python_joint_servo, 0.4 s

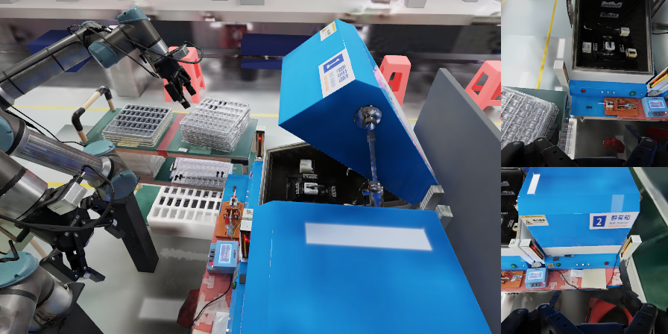R joints -72 -53 -111 -76 82 -164, 377 -312 427, 51 1 -86, -1 -100 -2, 88. L joints -44 -54 -111 -85 71 -139, 373 315 404, 46 0 -89, 2 -100 1, 88. Camera 672 -604 944, -8 74 -67, 100 10 -1
right.servo_j([-1.260, -0.933, -1.938, -1.329, 1.426, -2.860])
right.gripper.move(0.088)
left.servo_j([-0.775, -0.938, -1.944, -1.485, 1.233, -2.430])
left.gripper.move(0.088)

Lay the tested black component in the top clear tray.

left.servo_j([-0.968, -1.046, -1.998, -1.279, 1.312, -2.608])
left.gripper.move(0.078)
